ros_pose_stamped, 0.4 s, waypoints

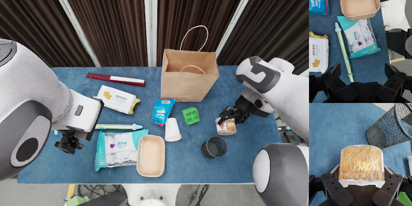R 521 -251 43, -57 32 -75, -19 85 50, 74. L 326 250 295, -3 0 -100, -100 1 3, 85. Camera 248 25 776, 39 8 -92, 20 -98 0
right_pose: {position: {x: 0.5209, y: -0.2511, z: 0.0426}, orientation: {x: 0.166, y: -0.922, z: -0.222, w: 0.272}}
right_gripper: {position: 0.0744}
left_pose: {position: {x: 0.3259, y: 0.2501, z: 0.2953}, orientation: {x: 0.702, y: -0.712, z: -0.010, w: 0.009}}
left_gripper: {position: 0.0849}

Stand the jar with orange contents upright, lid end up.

right_pose: {position: {x: 0.5098, y: -0.2618, z: 0.0748}, orientation: {x: 0.219, y: -0.925, z: -0.242, w: 0.193}}
right_gripper: {position: 0.0352}
